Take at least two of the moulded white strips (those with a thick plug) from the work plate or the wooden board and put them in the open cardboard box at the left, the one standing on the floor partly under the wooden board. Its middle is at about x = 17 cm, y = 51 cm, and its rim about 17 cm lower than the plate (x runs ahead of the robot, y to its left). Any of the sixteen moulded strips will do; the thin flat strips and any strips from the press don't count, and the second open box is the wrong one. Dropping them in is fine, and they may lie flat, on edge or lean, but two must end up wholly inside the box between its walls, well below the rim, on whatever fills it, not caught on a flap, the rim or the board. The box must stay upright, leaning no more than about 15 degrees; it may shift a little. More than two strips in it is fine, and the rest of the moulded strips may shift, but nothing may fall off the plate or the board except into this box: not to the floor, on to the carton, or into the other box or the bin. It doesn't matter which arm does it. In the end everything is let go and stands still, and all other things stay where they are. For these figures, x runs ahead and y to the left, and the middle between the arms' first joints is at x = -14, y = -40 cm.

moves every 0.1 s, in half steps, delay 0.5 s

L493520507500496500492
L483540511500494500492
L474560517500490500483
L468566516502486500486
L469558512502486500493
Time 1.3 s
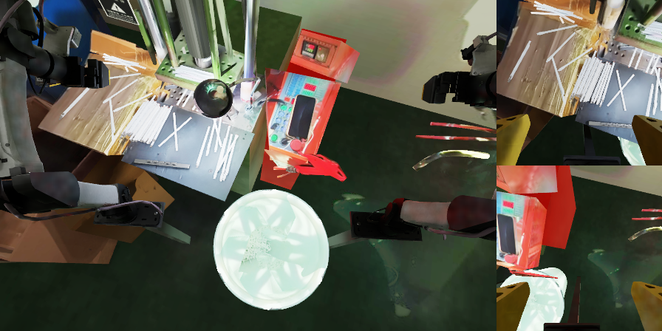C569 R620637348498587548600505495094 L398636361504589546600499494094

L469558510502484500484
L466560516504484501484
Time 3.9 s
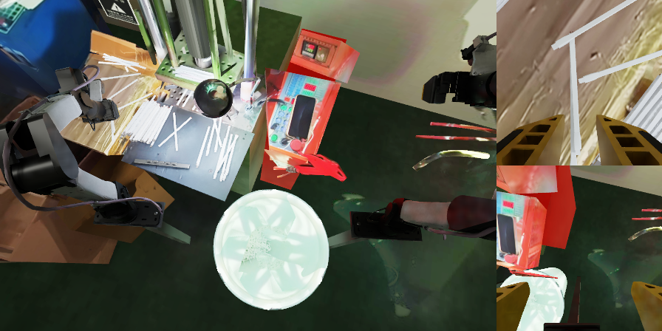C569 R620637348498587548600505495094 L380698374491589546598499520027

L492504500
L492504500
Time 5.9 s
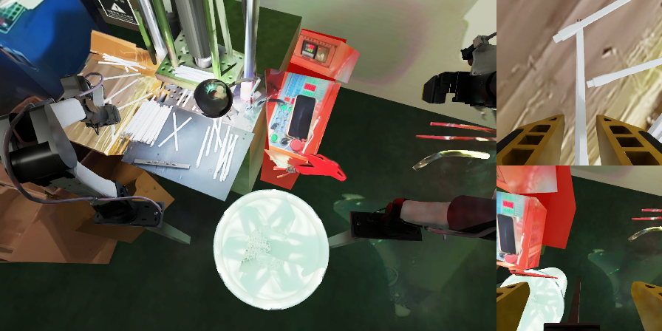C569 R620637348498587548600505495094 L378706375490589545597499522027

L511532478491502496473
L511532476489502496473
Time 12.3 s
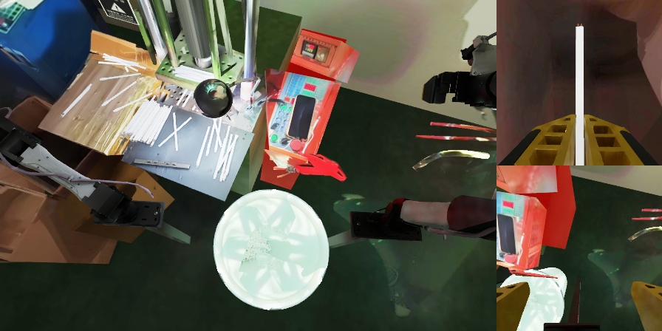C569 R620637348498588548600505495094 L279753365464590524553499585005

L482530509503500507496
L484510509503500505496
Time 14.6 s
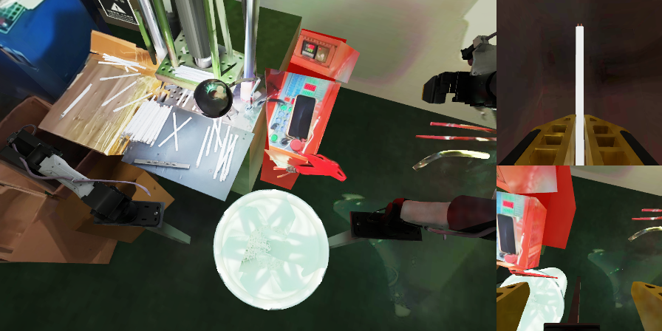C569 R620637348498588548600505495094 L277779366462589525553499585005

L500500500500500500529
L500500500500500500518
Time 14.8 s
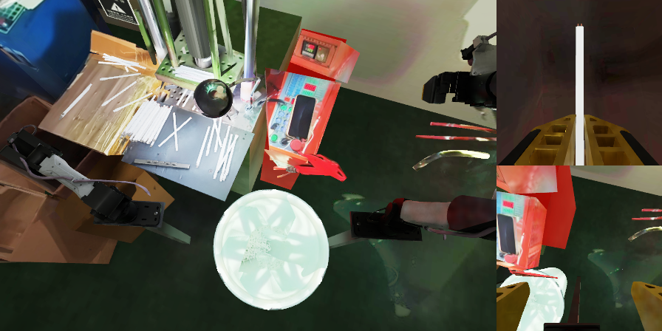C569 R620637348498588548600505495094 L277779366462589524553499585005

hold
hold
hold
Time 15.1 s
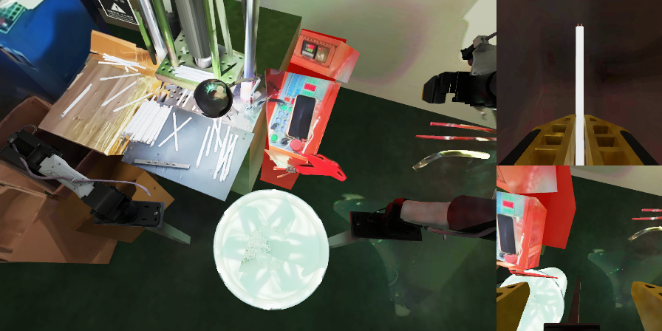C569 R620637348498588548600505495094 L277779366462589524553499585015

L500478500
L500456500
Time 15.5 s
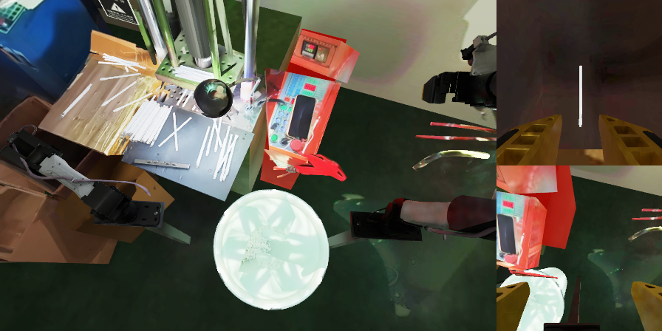C569 R620637348498588548600505495094 L277779366462589524553499585033

L470324518506500511500
L463346523507500514500
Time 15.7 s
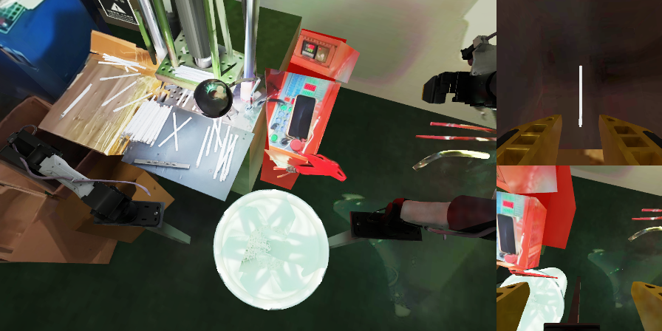C569 R620637348498588548600505495094 L277779366462589524553499585033

L472352517506500511500
L495366503
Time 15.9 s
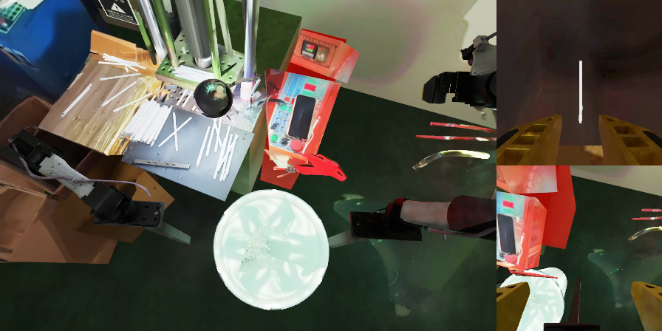C569 R620637348498588548600505495094 L281781363466591522553499585033

L509360496
L502340500503500507500
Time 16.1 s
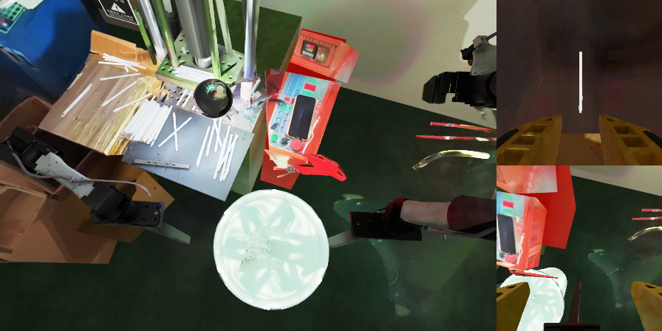C569 R620637348498588548600505495094 L281773363466592522553499585033

L495322503506500509500
L497332504506500509500
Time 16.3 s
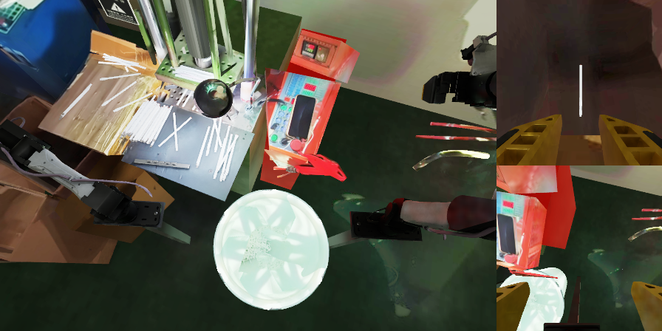C569 R620637348498588548600505495094 L277761365462589524553499585033

L502350500504500509500
L507386497503500507500
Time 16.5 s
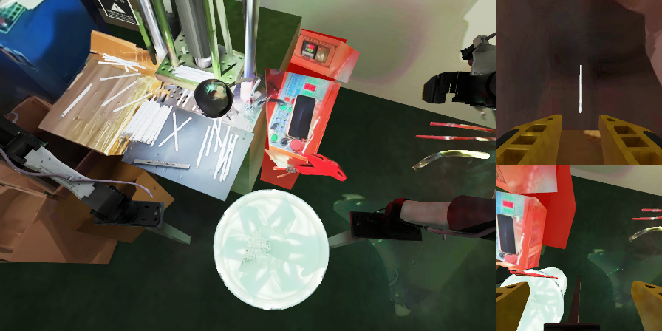C569 R620637348498588548600505495094 L280755364466591522553499585033

L511410494
L509438496
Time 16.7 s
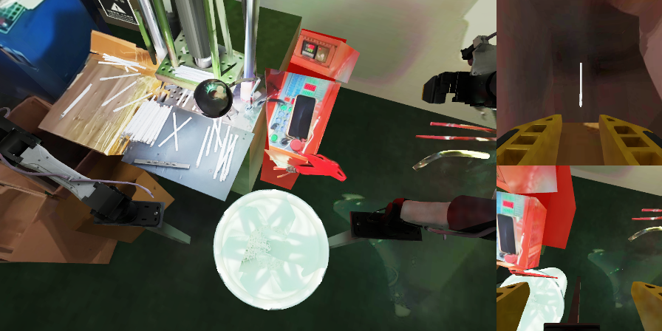C569 R620637348498588548600505495094 L280744364465591522553499585033

L507454497
L504462499
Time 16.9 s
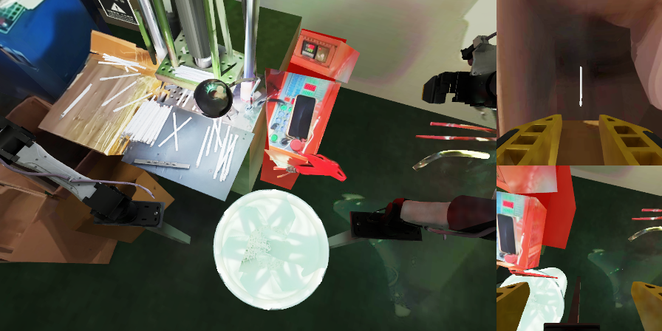C569 R620637348498588548600505495094 L279732364463590523553499585033

L502462498
L502462498
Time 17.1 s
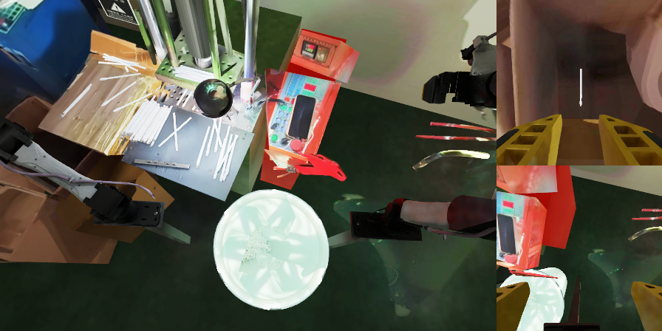C569 R620637348498588548600505495094 L280727364463590523553499585033

L502460500
L502460500
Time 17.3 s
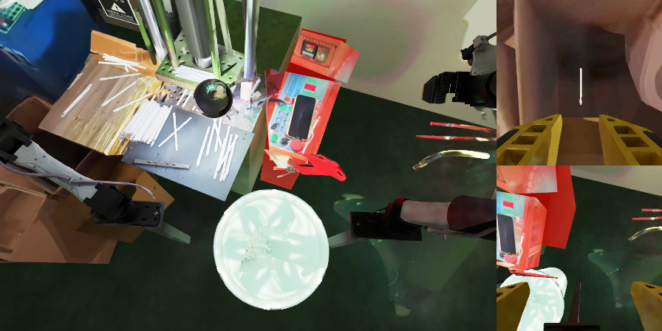C569 R620637348498588548600505495094 L280726364463590523553499585033

L502460500
L502460500
L502460500
L498462502503500505500
L498472502
L500490500
L502502498
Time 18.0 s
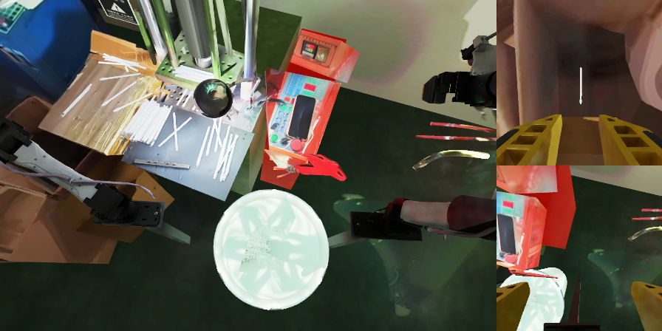C569 R620637348498588548600505495094 L281726363464590523553499585033

L504504499
L504504499
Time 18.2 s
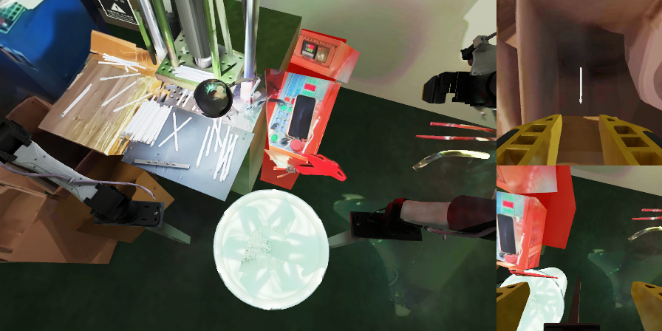C569 R620637348498588548600505495094 L280722363462590524553499585033

L504504499
L504504499
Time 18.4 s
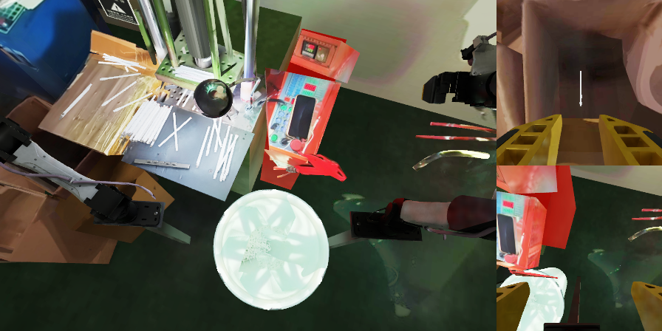C569 R620637348498588548600505495094 L280720364461589525553500585033

L504504499
L502504498
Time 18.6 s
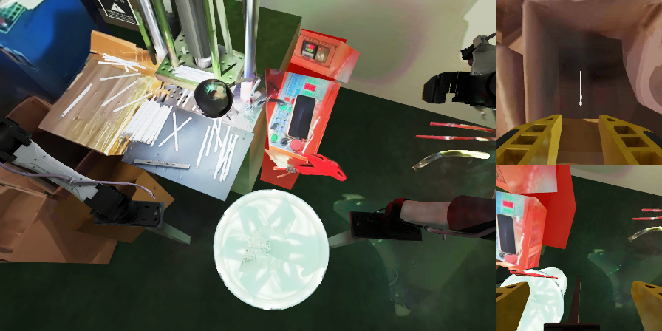C569 R620637348498588548600505495094 L280720364462589524553500585033

hold
hold
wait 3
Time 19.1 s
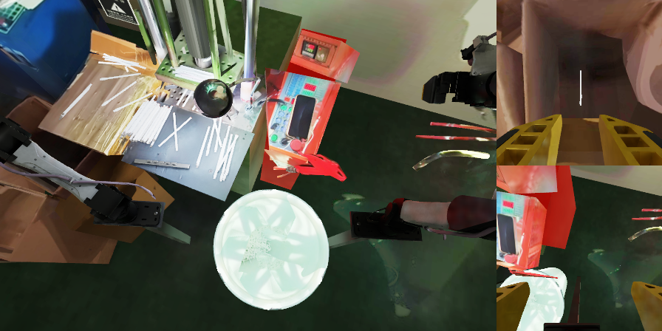C569 R620637348498588548600505495094 L280721363462589524553499585033

hold
hold
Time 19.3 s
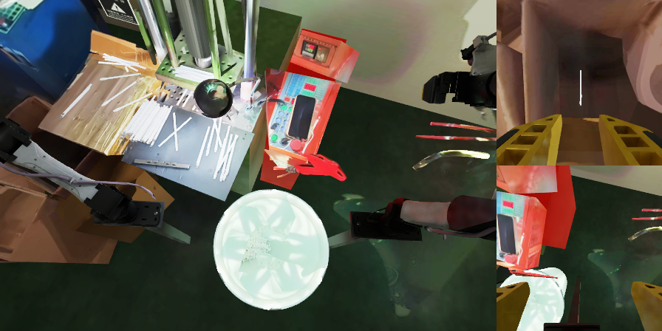C569 R620637348498588548600505495094 L280721363462589524553499585033

hold
hold
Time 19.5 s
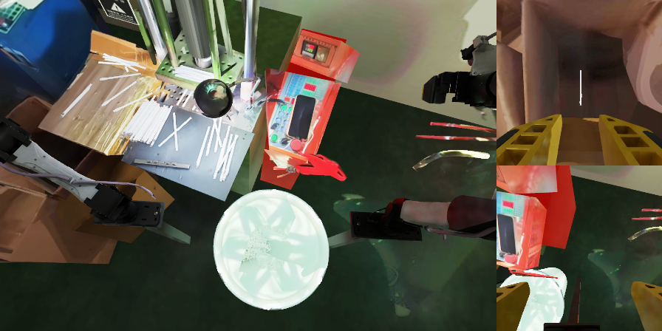C569 R620637348498588548600505495094 L280721363462589524553499585033

hold
hold
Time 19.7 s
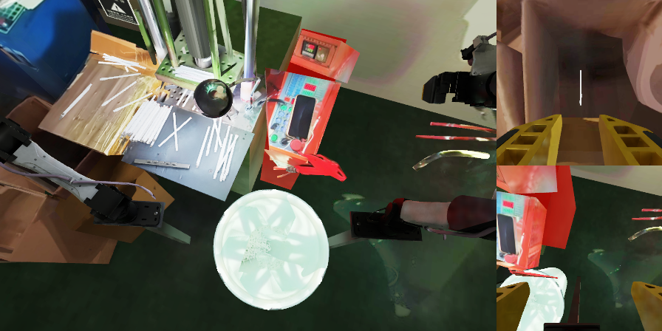C569 R620637348498588548600505495094 L280721363462589524553499585033

hold
hold
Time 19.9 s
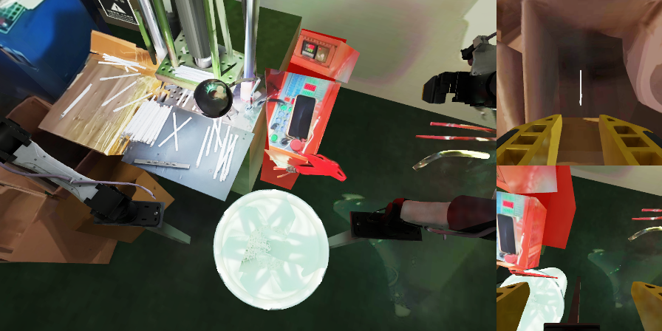C569 R620637348498588548600505495094 L280721363462589524553499585033

done
